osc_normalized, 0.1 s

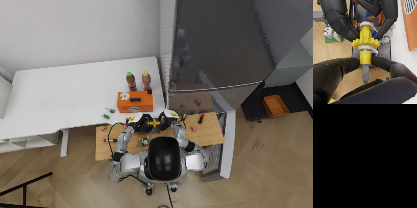R 288 2 83, -3 63 -77, 100 0 -4, 19, tips -19 105 185, -18 138 194, -18 101 111, -38 101 107, -57 105 101. L 290 48 81, 2 -86 -50, 100 -1 5, 26, tips 10 101 189, 12 142 194, 12 102 112, 31 108 109, 50 113 101. Camera -112 24 1120, 46 -1 -89, -3 -100 -1

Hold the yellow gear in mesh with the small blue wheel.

[-0.002, 0.005, -0.006, 0.030, -0.001, -0.008, 1.00, 0.000, 0.000, 0.000, 0.000, 0.000, 0.000, 0.000, 0.000, 0.000, 0.000, 0.000, 0.000, 0.000, 0.000, 0.000, 0.000, 0.000, 0.000, 0.000, 0.000, 0.000, 0.40, 0.000, 0.000, 0.000, 0.000, 0.000, 0.000, 0.000, 0.000, 0.000, 0.000, 0.000, 0.000, 0.000, 0.000, 0.000]
